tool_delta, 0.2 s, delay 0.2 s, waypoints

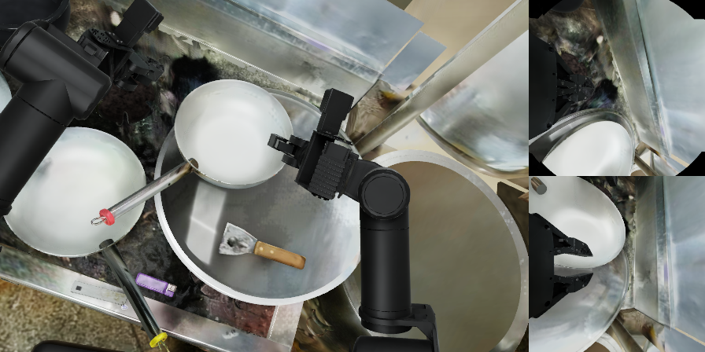R 287 782 398, -2 83 56, 98 13 -15, 42. L 2 784 533, 46 72 52, 75 0 -67, 0. Camera 896, 27 89 36, 96 -29 0

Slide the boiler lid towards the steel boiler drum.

R500500500500500500458 L500499500500501500500
